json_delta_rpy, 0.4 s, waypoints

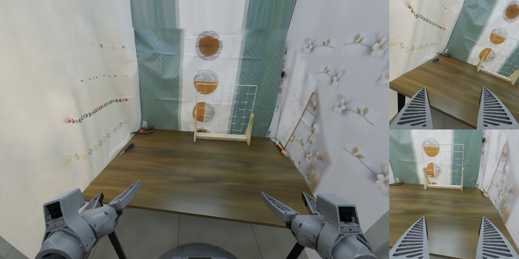R 208 -259 165, 92 1 -39, 1 -100 1, 119. L 214 262 176, 94 1 -35, 12 -94 31, 119. Base. Camera -121 26 594, 87 0 -50, 1 -100 1

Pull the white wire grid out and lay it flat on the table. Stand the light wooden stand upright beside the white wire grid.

{"right": {"position": {"x": 0.0, "y": 0.0, "z": 0.1}}, "base": {"forward": 18.6, "left": 6.2, "turn_left": -0.2}}
